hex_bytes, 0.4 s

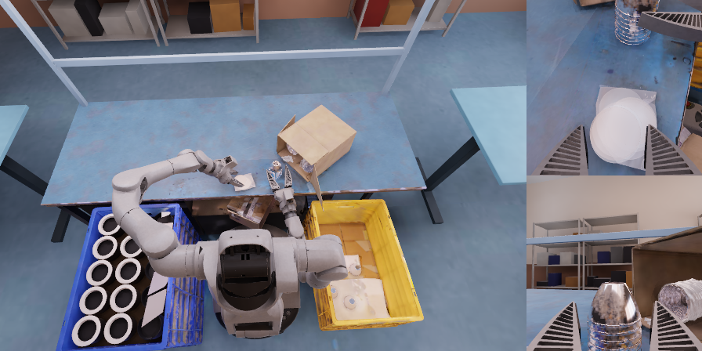R 68 1247 747, -25 -14 96, 97 0 26, 93. L -137 1286 712, 45 87 21, 42 0 -91, 74. Camera 1318, 0 87 50, 100 0 0

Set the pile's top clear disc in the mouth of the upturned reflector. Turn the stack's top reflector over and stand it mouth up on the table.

7F580084A8008008003837F57FD822800800800615
